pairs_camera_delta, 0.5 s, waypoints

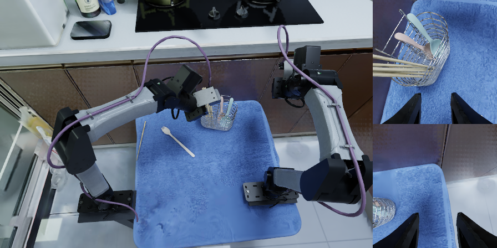R 337 -121 760, 6 -6 100, 100 6 -5, 35. L 64 -53 766, 57 14 81, 28 89 -35, 27. Camera 840, -1 -53 -85

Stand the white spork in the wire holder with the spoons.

R: position x=+0 y=+0 z=+0 grip=+1 | L: position x=-24 y=+97 z=+64 rotation rx=+7.4 ry=-19.6 rz=+44.8 grip=+5
